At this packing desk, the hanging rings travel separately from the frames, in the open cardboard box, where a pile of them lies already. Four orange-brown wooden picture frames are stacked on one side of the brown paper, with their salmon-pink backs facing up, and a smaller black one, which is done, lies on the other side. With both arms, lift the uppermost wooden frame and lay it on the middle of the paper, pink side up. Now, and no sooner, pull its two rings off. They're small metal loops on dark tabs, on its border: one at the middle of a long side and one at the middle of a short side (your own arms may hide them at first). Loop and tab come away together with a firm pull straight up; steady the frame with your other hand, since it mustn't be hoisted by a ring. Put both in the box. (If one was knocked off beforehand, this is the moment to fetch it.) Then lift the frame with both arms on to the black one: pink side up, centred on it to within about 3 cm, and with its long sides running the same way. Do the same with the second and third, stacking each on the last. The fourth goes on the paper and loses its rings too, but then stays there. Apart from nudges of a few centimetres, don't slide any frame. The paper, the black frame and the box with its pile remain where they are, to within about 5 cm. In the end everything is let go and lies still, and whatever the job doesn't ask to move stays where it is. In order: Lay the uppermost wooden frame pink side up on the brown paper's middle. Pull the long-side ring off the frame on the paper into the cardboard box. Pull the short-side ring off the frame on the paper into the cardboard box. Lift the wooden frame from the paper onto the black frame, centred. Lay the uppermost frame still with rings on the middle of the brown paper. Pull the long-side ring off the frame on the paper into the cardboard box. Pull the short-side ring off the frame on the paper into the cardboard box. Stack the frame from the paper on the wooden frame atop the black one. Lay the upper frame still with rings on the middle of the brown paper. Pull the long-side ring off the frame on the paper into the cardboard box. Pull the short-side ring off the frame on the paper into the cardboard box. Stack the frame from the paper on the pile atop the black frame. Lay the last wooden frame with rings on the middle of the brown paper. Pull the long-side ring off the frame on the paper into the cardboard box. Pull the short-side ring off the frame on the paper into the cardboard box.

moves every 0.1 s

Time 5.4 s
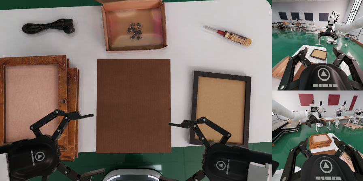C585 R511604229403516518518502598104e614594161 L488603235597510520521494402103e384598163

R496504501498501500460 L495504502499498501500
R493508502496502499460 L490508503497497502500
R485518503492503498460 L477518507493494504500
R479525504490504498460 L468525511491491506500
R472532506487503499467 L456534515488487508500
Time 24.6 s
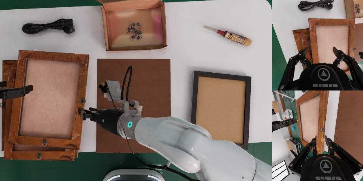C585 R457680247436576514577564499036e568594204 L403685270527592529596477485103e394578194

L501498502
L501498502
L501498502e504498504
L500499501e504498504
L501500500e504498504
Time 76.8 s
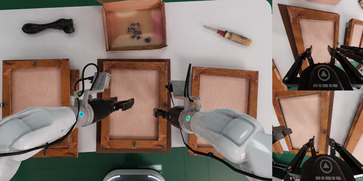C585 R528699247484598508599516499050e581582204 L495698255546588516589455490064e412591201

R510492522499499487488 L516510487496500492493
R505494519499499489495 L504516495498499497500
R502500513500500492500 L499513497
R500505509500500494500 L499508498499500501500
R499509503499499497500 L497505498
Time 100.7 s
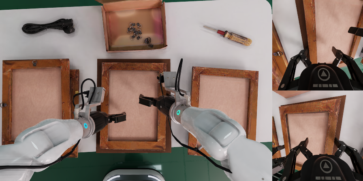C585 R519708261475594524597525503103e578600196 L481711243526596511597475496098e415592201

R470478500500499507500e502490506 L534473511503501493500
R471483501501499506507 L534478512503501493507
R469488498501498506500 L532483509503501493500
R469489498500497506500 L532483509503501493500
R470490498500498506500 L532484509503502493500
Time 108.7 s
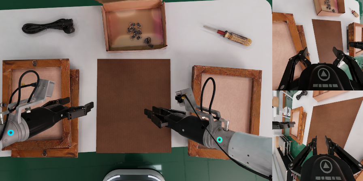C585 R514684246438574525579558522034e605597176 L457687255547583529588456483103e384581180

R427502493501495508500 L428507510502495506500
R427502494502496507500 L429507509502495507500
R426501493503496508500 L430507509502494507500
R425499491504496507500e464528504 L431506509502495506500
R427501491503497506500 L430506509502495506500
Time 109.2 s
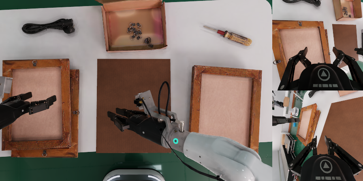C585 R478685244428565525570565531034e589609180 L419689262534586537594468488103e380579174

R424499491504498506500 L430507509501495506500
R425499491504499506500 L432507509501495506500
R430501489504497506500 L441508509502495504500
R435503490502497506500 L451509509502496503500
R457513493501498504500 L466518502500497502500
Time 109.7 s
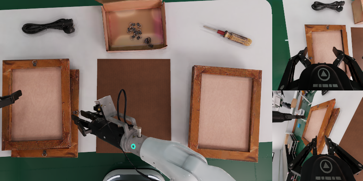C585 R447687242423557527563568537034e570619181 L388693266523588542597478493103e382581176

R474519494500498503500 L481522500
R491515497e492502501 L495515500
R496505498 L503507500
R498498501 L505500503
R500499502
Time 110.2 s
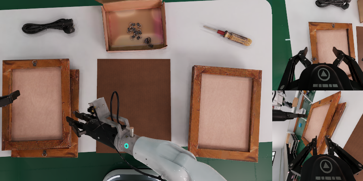C585 R443691241421556525562569537034e566620180 L385698266523588542597478494103e387584182

hold
hold
R497502502505500501500 L497503502502500501500
R494504503511500501500 L494506505504500501500
R494511497506501501500 L495511501
R494514493 L498514497
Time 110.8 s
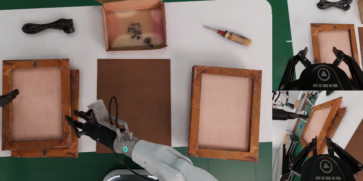C585 R442693242421553531561566544034e565623177 L383700268522586545598479493103e387586181

R493513497e493499504 L507514499
R490512498e491499505 L509514499e501508496
R490509501 L510513498e505507502
R489506502 L510511497499501499500e511506510
R489502500 L509508496e511504511
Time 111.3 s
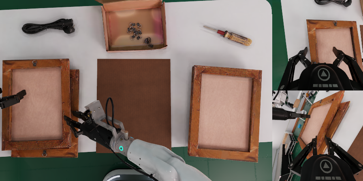C585 R438698242421553531561566544034e561623178 L387705268523586545597479492103e389589182

R490499499 L512503499499500498500e506502506
R492495500 L513501499499502498500e504501504
R493492502500500502500 L514502496498502497500e505501505
R491489502 L521500498499503497500
R490486503500500503500 L526499498499503496500e498501497
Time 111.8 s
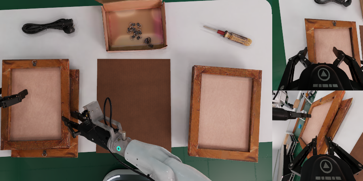C585 R436699241421553530561567543034e560621181 L388705268523587544597478493104e391589184

R488476506501500502500 L527492498499503496500
R485466509500502503500 L527486499499503495500
R484466509504499502500 L525490498499505496500e500496502
R484471508505499503500 L524496496498504496500e504499505
R486479506502500504500 L526500496498503495500
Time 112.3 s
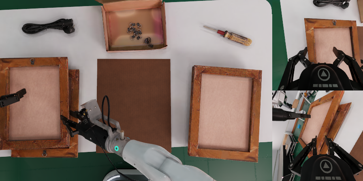C585 R436695242422555531563566541035e562619184 L388702268523587544597478492104e389588182

R486481503502500504500 L527499498499503495500
R486481504502500504500 L528499497499503495500
R486480505502500504500 L527499498499503496500
R485480504501500504500 L526500497499503496500
R485480505502500504500 L526500496499504496500
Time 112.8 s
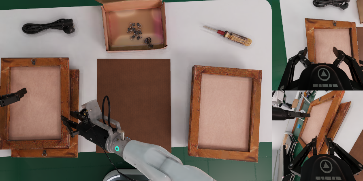C585 R437696242422555530563566540035e562619184 L389702269524587544597477492104e389588182

R484479505502500504500 L525500496499503496500
R484478505502500505500 L525500496499503495500
R483478504502500505500 L524501496499503496500e504502504
R485480505502500504500 L525500496498503495500
R486480506502500504500 L526499498499504496500
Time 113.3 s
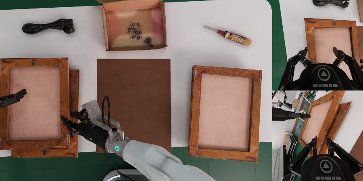C585 R437695242422555530563566541035e562619184 L389702268524587543597477492104e389588183

R485480505502500504500 L526499499499502495500e501502501
R485480505502500504500 L526498499500503496500
R485480504502500504500 L525500496499503496500
R484479504502500504500 L525501495499504496500
R484479503502500505500 L524501495498503496500
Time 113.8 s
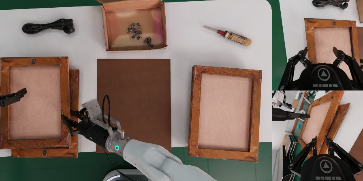C585 R437695242422555531563566541035e562619184 L389702269524587544597477492104e388587182

R484480502502499505500 L525500496499503495500
R485481503501500504500 L526499497499503496500
R497473508499502502500 L540492499498503495500
R504462508498502501500 L550485498497504495500e489491490
R520465510497502499500 L565488498497504496500
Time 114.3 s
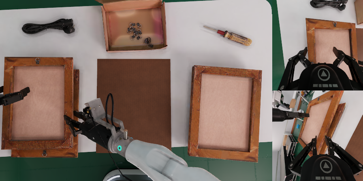C585 R442693242425559529566567535036e566617184 L395699269524587543597476495104e386585180

R533472513496502498500 L578494499497505496500
R543477517497502499500 L587497499497506496500
R542476519498503500500 L585498500497505496500
R544478519498504501500 L588496502498506496500
R543479517498503501500 L588495502499506496500
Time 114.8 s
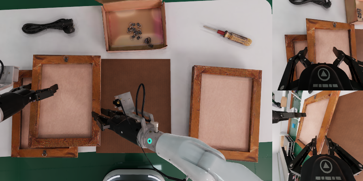C585 R466692244431568526572564527036e581609186 L419699271524589539597476495104e386583182

R543480515498503501504 L589494501499506496500
R543480514498503501500 L589494500499506496500
R542482511498503501500 L589493498500506495500
R542484510498503500500 L588493495500506495500e525510520
R541484508499503499500 L588493492500506495500
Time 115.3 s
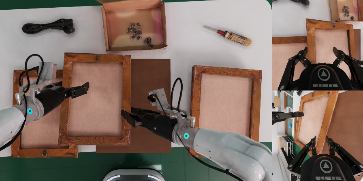C585 R496692245436574523577561518042e596600183 L451698273526589537597475493104e396584192

R540484507499504499500 L589494490499506495500
R539485504499503498500 L588497485499506495500
R537486503500503498500 L588495485499505495500
R528493504501502497506 L581502484499505495500
R521501503500502496506 L576510482499505495500
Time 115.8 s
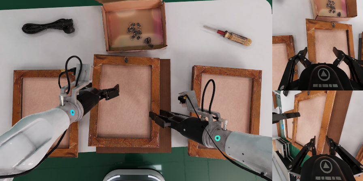C585 R521694243446582522584552511047e605593178 L477700271527589536596474491104e409589200

R503506503501502497507 L559517482499504495500e527524502
R489509505502501499500 L544520483499504496500e520524496
R478502507503499502500 L532515486499502496500
R476498506502499503500 L530508488499502495500
R477493508502500503500 L531500492500503494500
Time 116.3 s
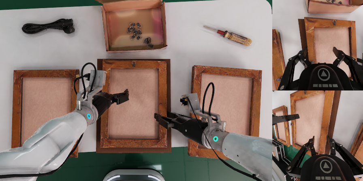C585 R526702242453586522588546509055e605594179 L483709267527590535596475490104e416596199

R477492508502500503500 L531497493500503494500
R483493505502499503500 L521497497500501496500
R489497501501499502500 L511498500500500498500
R499500497500499501509 L501499500500500499500
R508504494499499499500 L491501501500500501500
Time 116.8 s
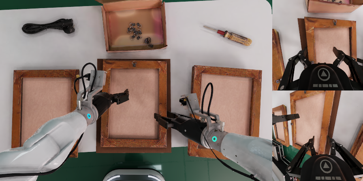C585 R526702241454586522589545510055e604594180 L483710267527590535596475490104e416596199

R506488497498499500514 L491492501
R504472500497499501505 L491484501
R477473520498500502500 L490477495497499503460
R455485533499500502500e465506535 L485476490493498507460
R438492533499498503500e453512539 L485481487489499510460
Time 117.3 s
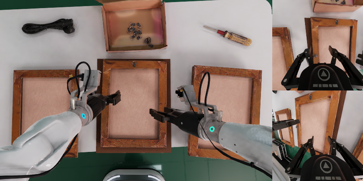C585 R519696247453586518588547507061e599592187 L477702263520594528598481494069e416590203

R437495528498498503500 L488486484487498511466
R457506517 L489490483487498511478
R474514509 L491492484488499511488
R492516500 L493497487491498509500
R498511495 L497501489493499507500
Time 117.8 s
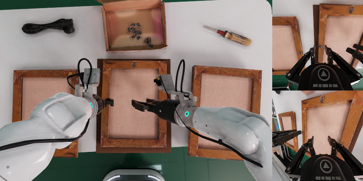C585 R505699254451585516587549508061e585596195 L470699255502600509600498500042e432581212

R501507495 L499508493496500504500
R503507496499500499500 L501511497
R503506497 L501509498
R503505497 L499505498
R503505497 L499502500
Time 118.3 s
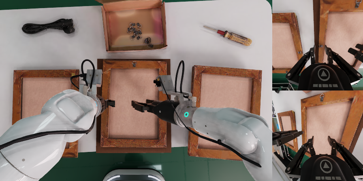C585 R505700253451585516587549508061e585597195 L470702254500600506600500500042e437582212

R503505497
R503505497
R503505497
R503505497
R503505497
R503505497
R503505497
R503505497
R503505497 L501503500499500500493
R503505497 L502506501499500500493
R503505497 L504506500500500499495
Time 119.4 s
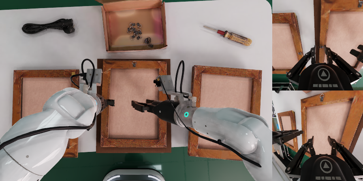C585 R505700253451585516587549508061e585597195 L470704254499600506600501500036e438583212

R503505497 L504504499
R503505497 L501503499
R503505497 L500502500
R503505497 L500502500
R503505497
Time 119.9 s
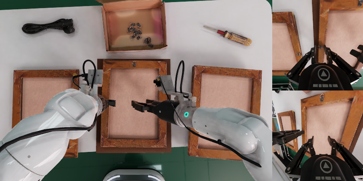C585 R505700253451585516587549508061e585597195 L470705254500600506600500500036e438584212

R503505497 L500501500
R503505497 L500501500
R503505497 L500502500
R503505497
R503505497 L500502499
R503505497 L500500500
R503505497
R503505497
R503505497
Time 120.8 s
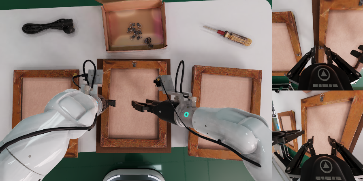C585 R505700253451585516587549508060e585597195 L470706254500600506600500499036e438584212

R503505497 L500500500500500500465
R503505497 L500500500500500500465
R503505497 L498501500500500500476
R503505497 L500501500500500500478
R503505497 L500501500500500500478
R503505497 L500500500500500500478
R503505497 L500499500
R503505497 L500498500
R503505497 L500496500
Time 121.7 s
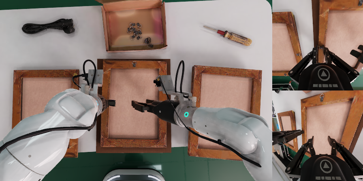C585 R505700253451585516587549508060e585597195 L471705254500600506600500499023e438584212

R503505497 L500494500
R503505497 L500492500
R503505497 L500491500
R503505497 L500487500
R503505497 L500485500
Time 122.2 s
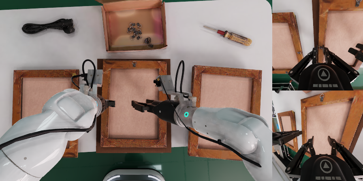C585 R505700253451585516587549508060e585597195 L470703254500600506600500499023e437582212

R503505497 L500488502
R503505497 L499494502
R503505497 L500498501
R503505497
R503505497 L501498501
R503505497 L500498501
R503505497 L501498501
R503505497 L501498501
R503505497 L501498501
R503505497 L501498501
R503505497 L501498501
R503505497
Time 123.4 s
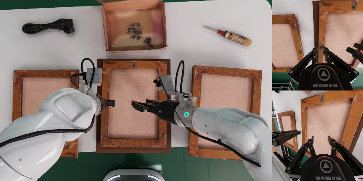C585 R505700253451585516587549508060e585597195 L470700254500600506600500499023e435581212

R503505497
R503505497
R503505497
R503505497 L504490512506501497490
R503505497 L509480524512501494490
R503505497 L512480544519502492490
R503505497 L513486556523503491490
R503505497 L517493558523504490490
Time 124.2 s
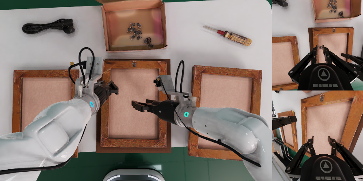C585 R505700253451585516587549508060e585597195 L478691275513593534599489494023e424583209

R503505497 L517498555522503490490
R503505497 L518499555522502489490
R503505497 L520500552522503489490
R503505497 L517507548519503491490
R503505497 L517514542516503492490
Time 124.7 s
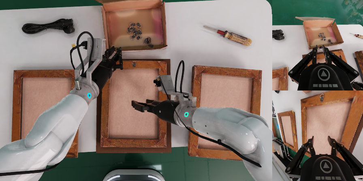C585 R505700253451585516587549508060e585597195 L487689305529569566596477482023e420597201

R503505497 L518523531509502495490e529530490
R503505497 L518531520503501497490e539518500
R503505497 L518529514
R503505497 L517523512
R503505497 L513507510501501499514
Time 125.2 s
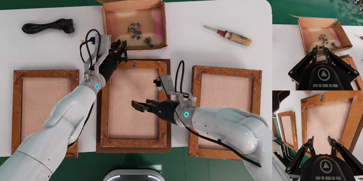C585 R505700253451585516587549508060e585597195 L491703314532565569595474481023e435603202

R503505497 L510494508502501499514
R503505497 L506495503501501500512
R503505497
R503505497
R503505497
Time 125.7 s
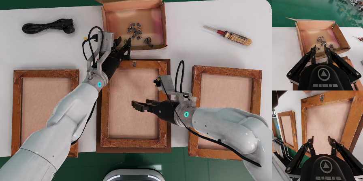C585 R505700253451585516587549508060e585597195 L493701316533564570594474479035e437601203

R503505497
R503505497 L496490493
R503505497 L493479486
R503505497 L488473475499504505500e451501488
R503505497 L484476465497508510500
R503505497 L499492466494514515500
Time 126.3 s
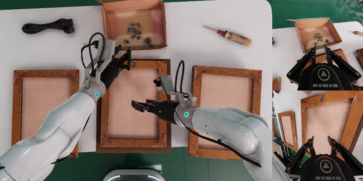C585 R505700253451585516587549508060e585597195 L493693303533570563594482470035e424600201

R503505497 L510504475493518518500
R503505497 L518508483493517516500
R503505497 L523505488495515513500
R503505497 L517511492497509508500e528497507
R503505497 L512517495498504503500e521510499
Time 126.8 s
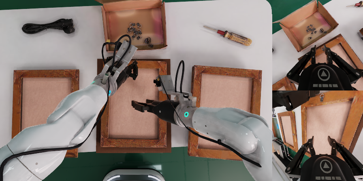C585 R505700253451585516587549508060e585597195 L499698296529582549586500449035e434588210

R503505497 L505516494
R503505497 L503509494
R503505497 L504501498
R503505497 L502500499
R503505497 L502501499
R503505497
R503505497
R503505497 L502500499
R503505497 L501500499
R503505497 L501501499
R503505497
R503505497 L503501498
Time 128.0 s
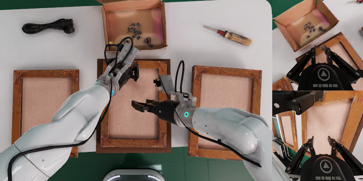C585 R505700253451585516587549508060e585597195 L500702295528583548586500449035e437591209

R503505497 L506502498
R503505497 L508502497
R503505497 L506505497
R503505497 L503507498
R503505497 L501509498
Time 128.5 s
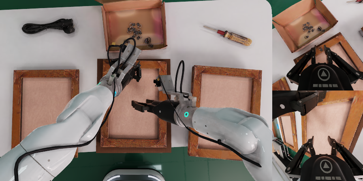C585 R505700253451585516587549508060e585597195 L502703295528583548586500449035e438592209

R503505497 L502507498
R503505497 L502505498
R503505497 L502503499
R503505497 L501502499
R503505497 L500503499
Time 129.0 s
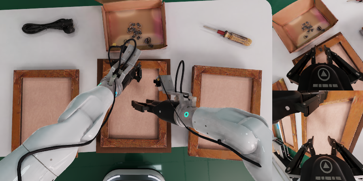C585 R505700253451585516587549508060e585597195 L502704295529583548586500448035e439593208

R503505497 L500503498
R503505497 L499504498
R503505497 L500503498
R503505497 L500503499
R503505497 L500503499
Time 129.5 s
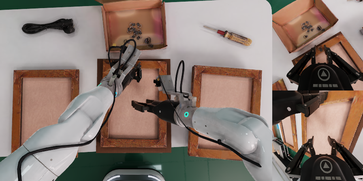C585 R505700254451585516587549508060e585597195 L502705295529583548586500448035e439594207

R503505497 L500504499
R503505497 L500504498
R503505497 L500500500500500500500
R503505497
R503505497
R503505497
R503505497 L500500500500500500465
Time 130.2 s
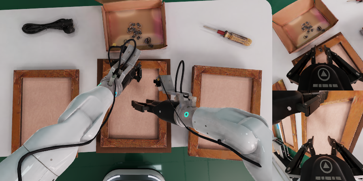C585 R505700254451585516587549508060e585597195 L502705295529582548586500448030e439595207

R503505497 L500500500500500500465
R503505497 L500501499500500500476
R502505497 L499501500500500500485
R502505497 L500501500500500500485
R503505497 L500501500500500500485
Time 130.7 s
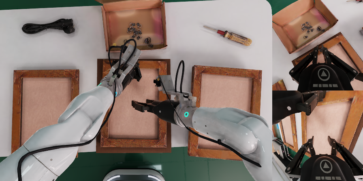C585 R505700254451586516587549508060e585597195 L502705295529582548585500448016e439595207

R503505497 L500499500
R502505497 L501497501
R502505497 L502496501
R503505497 L502496501
R503505497 L502495501
R503505497 L502495501
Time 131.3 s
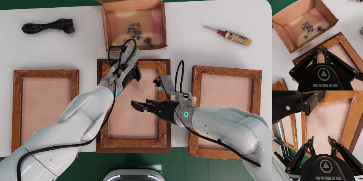C585 R505700253451585516587549508060e585597195 L502704295529583548586500448016e439594207

R503505497 L502494501
R503505497 L503493501
R504505497 L502490501
R504505497 L500489500
R503505497 L497492501
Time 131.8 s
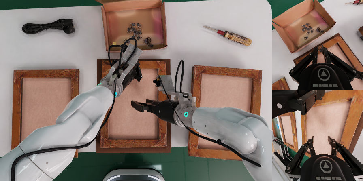C585 R505700253451585516587549508060e585596195 L503701294529583548585500448016e437593208

R503505497 L498496502
R503505497
R503505497
R503505497
R503505497
R503505497
R503505497
R504502497 L496489503501494496490
R505499497500500498500 L493478506502489492490
R507494497500501496500 L480475516504485490490
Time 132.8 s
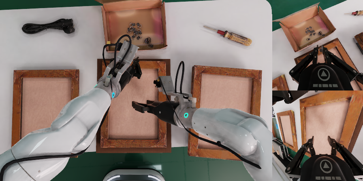C585 R506700253451586516587548507060e585596195 L502695296530580552589495456016e433592208

R507489500501501496500 L468480524504481487490
R507483504502500496500 L465495527503482488490
R510483504502501495500 L469506527503484490490
R514487508503501493540 L486519522501491494490
R518493512503501492540 L501529516500497497490
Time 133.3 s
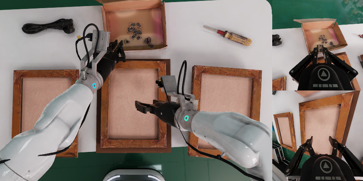C585 R510694253460590518591540506069e587591197 L488693310528571565596480481016e427598203

R520500514503501493530 L511526513
R517504514503501494511 L514521509
R516507512502501495500 L512511504500500499521
R514507512501501495500 L509503501500499499521
R513507511501501495500 L502488491500500499518
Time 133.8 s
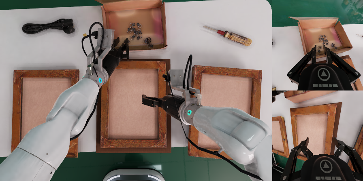C585 R520697260471593523596529505100e585589199 L492700314528570565596478482033e436599204

R510506509501501496500 L495476483499500500505
R507507506 L483469469497502502540
R505508505501500498500 L476467457493500502540
R502509502 L473485445487500502540
R499509498 L475501440483500502530e472485497
